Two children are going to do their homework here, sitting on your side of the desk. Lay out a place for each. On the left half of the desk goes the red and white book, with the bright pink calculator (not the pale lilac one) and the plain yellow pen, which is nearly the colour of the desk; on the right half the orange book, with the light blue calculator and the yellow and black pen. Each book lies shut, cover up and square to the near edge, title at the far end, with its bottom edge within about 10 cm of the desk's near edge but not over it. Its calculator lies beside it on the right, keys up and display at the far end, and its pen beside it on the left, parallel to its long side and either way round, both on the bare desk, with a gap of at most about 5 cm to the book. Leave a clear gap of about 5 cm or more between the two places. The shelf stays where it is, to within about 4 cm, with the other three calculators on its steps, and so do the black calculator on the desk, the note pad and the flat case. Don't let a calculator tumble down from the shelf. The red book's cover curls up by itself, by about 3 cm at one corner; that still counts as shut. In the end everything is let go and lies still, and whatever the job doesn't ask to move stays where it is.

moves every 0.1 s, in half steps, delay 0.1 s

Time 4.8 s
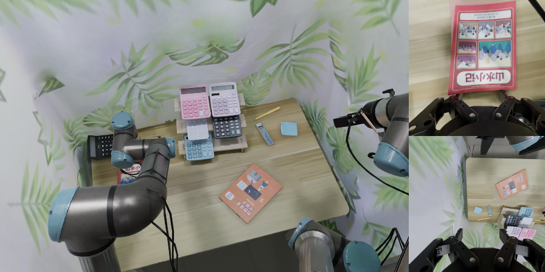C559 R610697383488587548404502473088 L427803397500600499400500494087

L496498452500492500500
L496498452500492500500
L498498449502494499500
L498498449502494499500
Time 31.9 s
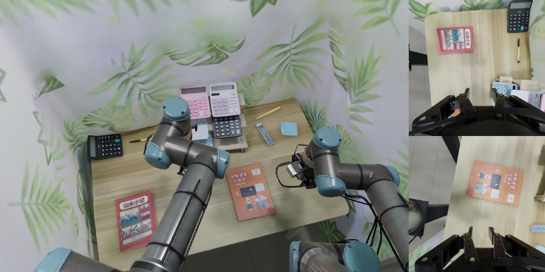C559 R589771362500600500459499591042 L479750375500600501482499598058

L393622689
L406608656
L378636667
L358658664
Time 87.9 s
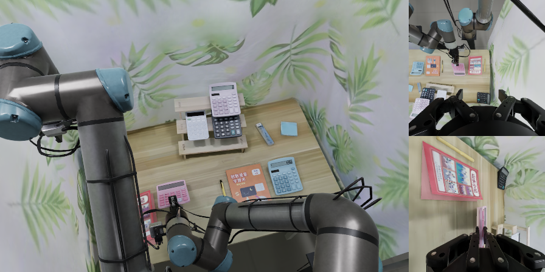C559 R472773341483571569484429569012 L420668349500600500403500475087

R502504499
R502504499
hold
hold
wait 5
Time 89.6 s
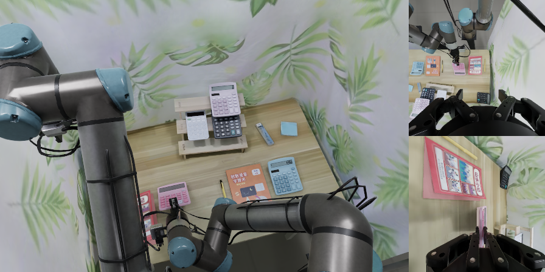C559 R472778341484571568483430569012 L420668349500600500403500475087

R498526501
R502526493501500502526
R503530486501500502526
R505532479501500502526
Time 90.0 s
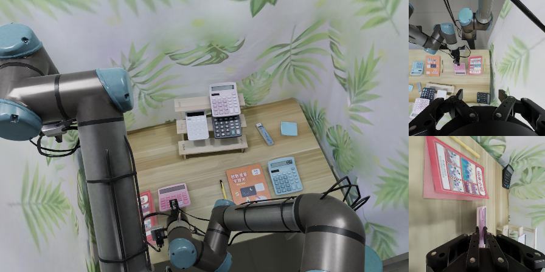C559 R472781340484571569483430569014 L420668349500600500403500475087

R505536474500500500526
R506538470500500500521
R506534472500500500505
R506534472
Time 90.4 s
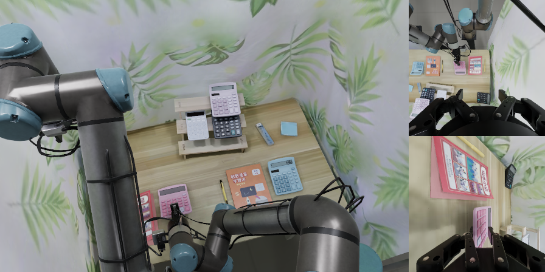C559 R473785337484571569483429569038 L420668349500600500403500475087

R506536472
R506536472
R507538469
R507538469
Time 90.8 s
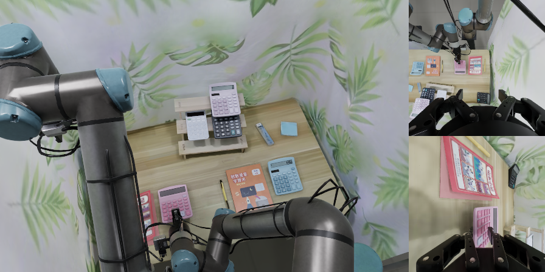C559 R474789334484571569483429569038 L420668349500600500403500475087

R506536472
R507526467
R509516462
R509508462
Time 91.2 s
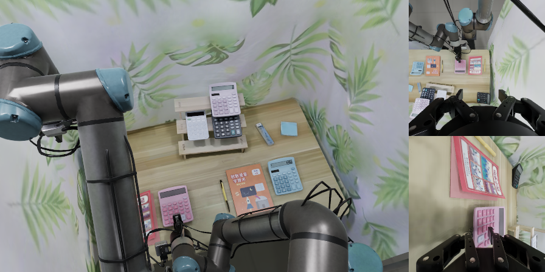C559 R475793329484571569483429569038 L420668349500600500403500475087

R508474460
R510442460
R505396479
R499362498
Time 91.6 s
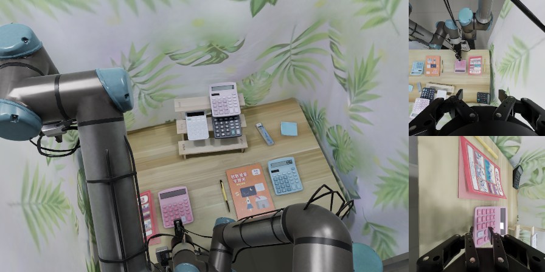C559 R476790325484571569483430569038 L420668349500600500403500475087

R495342519500500500540
R490332534501500502540
R489328543500500500540
R486328548500500500540
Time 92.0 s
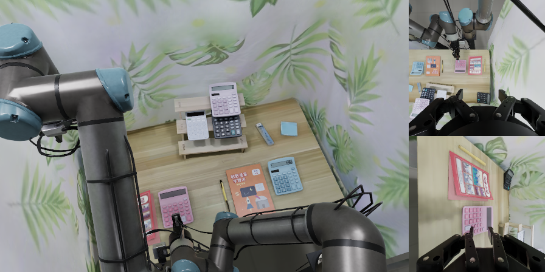C559 R475769328484571569483429569056 L420668349500600500403500475087

R491368538500500500540
R493410526500500500524
R497448514501500502510
R497472508501500502510
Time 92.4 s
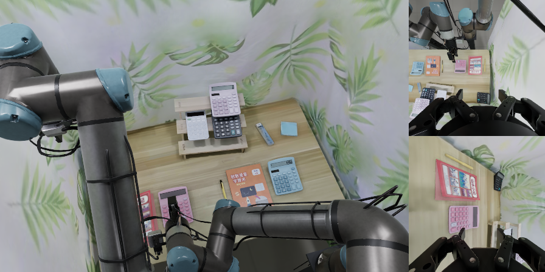C559 R474757332484571569483429569085 L420668349500600500403500475087

R498484505
R499490503
R499494503
R499494503
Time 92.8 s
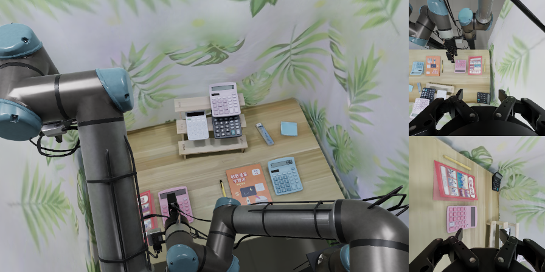C559 R474756332484571569483429569088 L420668349500600500403500475087

R498496501
R498496501
R498496501
R498496501
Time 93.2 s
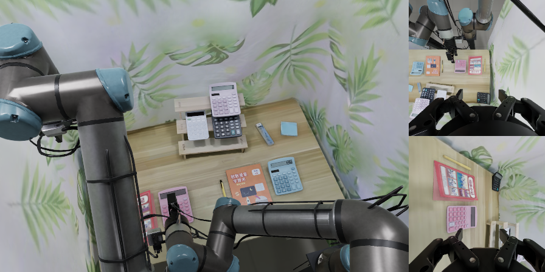C559 R474756332484571569483429569088 L420668349500600500403500475087

R498496501
hold
hold
hold
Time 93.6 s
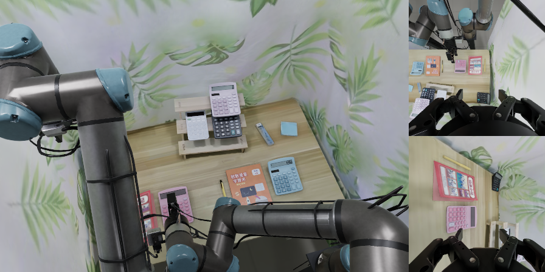C559 R474755332484570569484429569088 L420668349500600500403500475087

hold
hold
hold
hold
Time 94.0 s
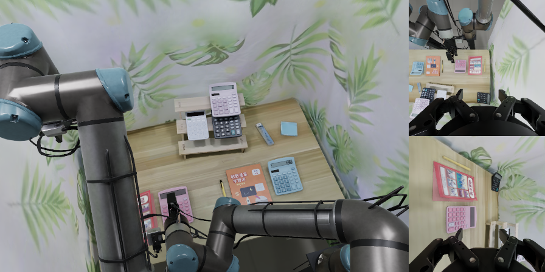C559 R474755332484570569484429569088 L420668349500600500403500475087

done
